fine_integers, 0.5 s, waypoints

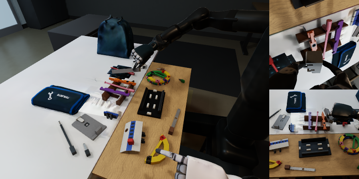R 570 -64 121, 49 36 -80, 8 89 45, 27, tips 9 90 177, 9 138 189, -6 89 119, -24 94 123, -44 99 121. L 303 363 147, 79 -36 -50, 61 39 69, 84, tips -15 78 176, -13 182 177, 3 103 116, 23 104 115, 41 111 118. Camera 312 608 570, 28 -72 -63, -93 -36 0
57035,-6444,12065,2593,25819,5835,2732,923,8985,17657,919,13831,18875,-581,8916,11867,-2408,9410,12328,-4384,9858,12140,30260,36342,14703,13111,16487,2894,8416,-1471,7826,17636,-1337,18216,17675,340,10345,11617,2256,10382,11526,4063,11146,11775

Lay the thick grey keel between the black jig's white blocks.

52424,-2517,18279,6642,26929,12392,0,924,8984,17658,920,13794,18866,-581,8916,11867,-2408,9410,12327,-4384,9858,12139,30260,36344,14706,13106,16486,2898,8166,-1474,7755,17627,-1339,18240,17666,340,10345,11617,2256,10382,11526,4063,11145,11775
